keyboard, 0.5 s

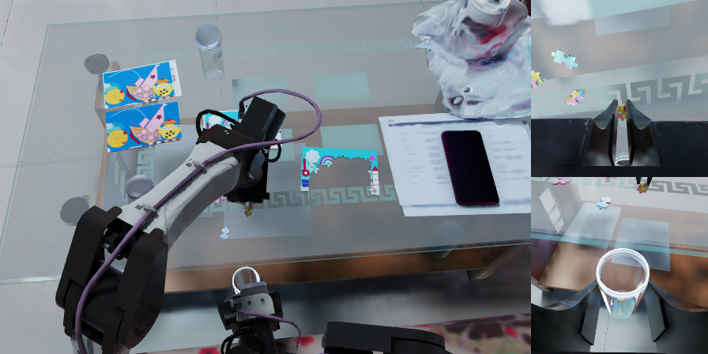R -40 831 234, -19 13 97, 98 -2 20, 51. L -40 778 390, 2 93 36, 100 0 -8, 10. Camera 794, -1 87 49, 100 1 0

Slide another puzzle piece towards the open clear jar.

R> x11 L> a1 r1 s29 k1
